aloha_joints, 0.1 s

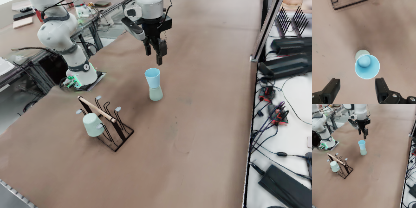R joints 18 3 -19 -115 3 112 118, 534 2 261, -11 5 -99, -86 49 12, 63. Camera 843 -533 648, -36 57 -74, 90 42 -12
[0.307, 0.050, -0.326, -2.007, 0.052, 1.951, 2.062, 1.00]

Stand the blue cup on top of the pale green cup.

done
